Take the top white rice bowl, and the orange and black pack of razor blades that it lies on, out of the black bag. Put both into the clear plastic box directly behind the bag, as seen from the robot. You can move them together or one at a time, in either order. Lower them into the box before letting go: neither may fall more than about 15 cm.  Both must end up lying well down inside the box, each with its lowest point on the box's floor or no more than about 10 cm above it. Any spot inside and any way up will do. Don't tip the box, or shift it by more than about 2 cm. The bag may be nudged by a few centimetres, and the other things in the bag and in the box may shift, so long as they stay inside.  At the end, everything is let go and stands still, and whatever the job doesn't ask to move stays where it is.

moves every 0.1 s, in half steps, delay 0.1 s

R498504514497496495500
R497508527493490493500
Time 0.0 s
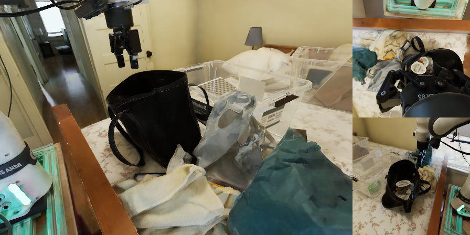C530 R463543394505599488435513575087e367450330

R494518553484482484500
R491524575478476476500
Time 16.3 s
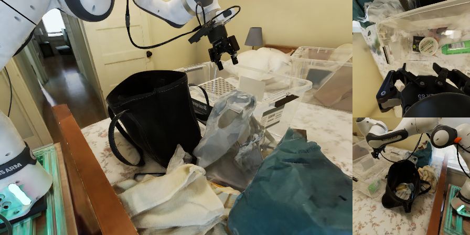C530 R554557441533588467457545578087e443491383

R487516492
R495516496
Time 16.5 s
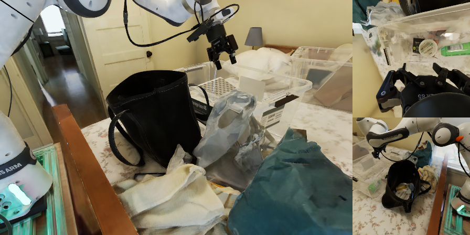C530 R552558440532589467457545578087e443489382

R501512502
R505504504
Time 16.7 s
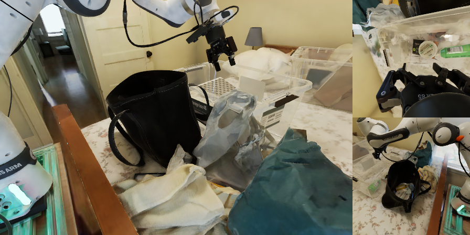C530 R551559439531589466456545578087e443489382

R507498507
R507498507
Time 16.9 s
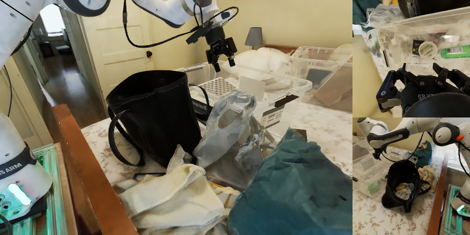C530 R551559440531589466456545578087e443489382

R507498507
R507498507
R506498505
R506500505
R505502504
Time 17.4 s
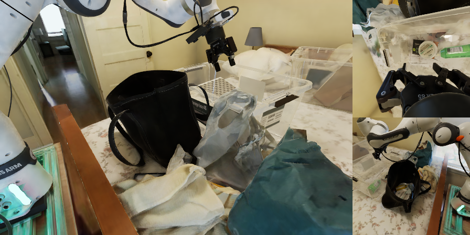C530 R552559440531589466456545578087e443489382

R505504504
R505504504
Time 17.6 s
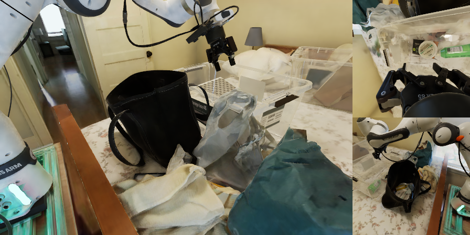C530 R552559440531589466456545578087e443489382

R505504504
R504504502
R502504503
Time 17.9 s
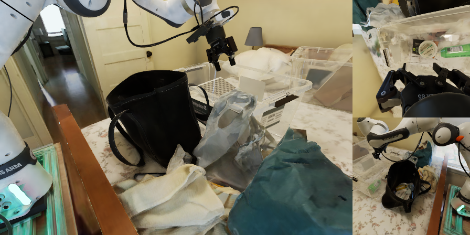C530 R552559440531589466457545578087e443489382

hold
hold
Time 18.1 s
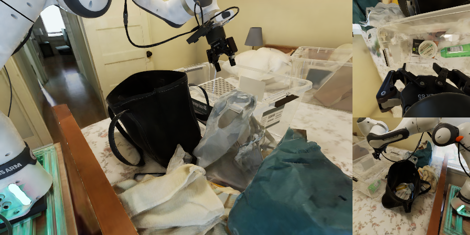C530 R552559440531589466457545578087e443490382

hold
hold
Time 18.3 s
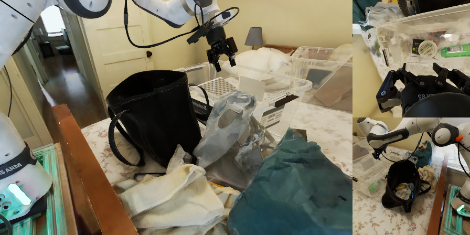C530 R552559440531589467457545578087e443490382

hold
hold
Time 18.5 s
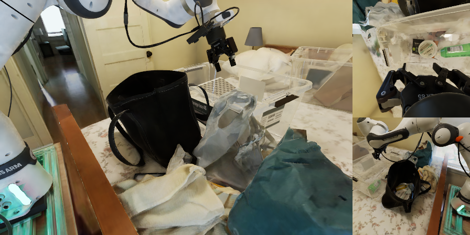C530 R552559440531589467457545578087e443490382

hold
hold
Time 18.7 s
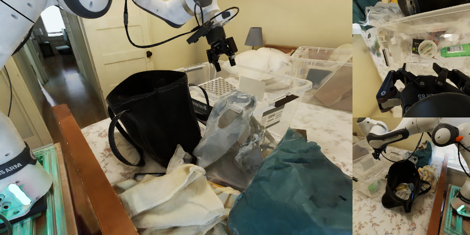C530 R552559440531589467456545578087e443490382

hold
hold
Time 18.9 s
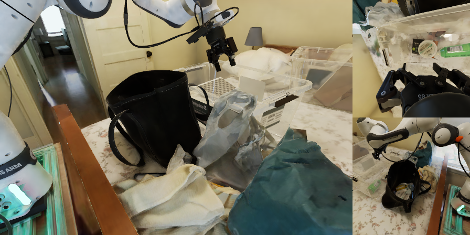C530 R552559440531589467456545578087e443490382

hold
hold
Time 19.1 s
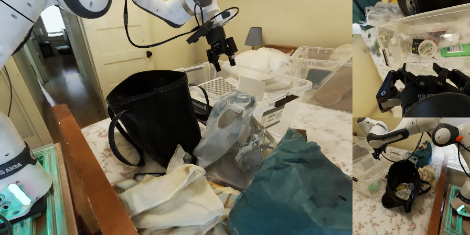C530 R552559440531589467456545578087e443490382

hold
hold
